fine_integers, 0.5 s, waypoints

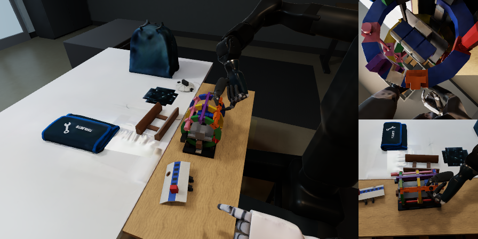R 397 1 137, 29 89 -34, -72 -3 -69, 17, tips 9 94 176, 9 132 187, -6 89 119, -24 94 123, -44 99 121. L 299 365 145, 79 -37 -50, 61 39 69, 36, tips -14 98 176, -12 156 180, 3 103 116, 23 104 115, 41 111 118. Camera 312 608 570, 28 -72 -63, -93 -36 0
39745,71,13694,-16661,9718,2871,1695,917,9359,17551,947,13201,18690,-582,8914,11872,-2410,9407,12343,-4385,9857,12142,29934,36532,14532,13135,16420,2894,3611,-1368,9801,17614,-1239,15645,17995,340,10345,11618,2256,10382,11527,4063,11145,11776

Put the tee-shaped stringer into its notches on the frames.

39745,71,13894,-16742,9716,2818,4259,872,8882,17679,897,14391,18980,-581,8916,11867,-2408,9410,12327,-4384,9858,12139,29935,36486,14571,13210,16461,2853,3951,-1357,9970,17588,-1239,15649,17995,340,10345,11617,2256,10382,11526,4063,11146,11775
